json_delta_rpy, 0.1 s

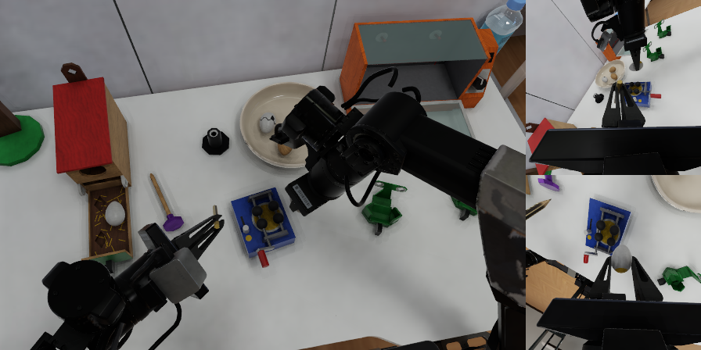R 304 -58 108, 9 29 -95, 44 -87 -22, 33. L 258 84 192, 60 -78 -18, -74 -45 -51, 6. Camera 82 49 673, 44 -8 -89, -18 -98 0

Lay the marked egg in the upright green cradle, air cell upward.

{"right": {"position": {"x": -2.8, "y": -26.1, "z": -6.3}, "rotation": {"roll": -1.2, "pitch": -0.8, "yaw": 6.7}, "grip": 0.27}, "left": {"position": {"x": 25.5, "y": 2.2, "z": 3.6}, "rotation": {"roll": -2.2, "pitch": 3.6, "yaw": 2.5}, "grip": 0.00}}
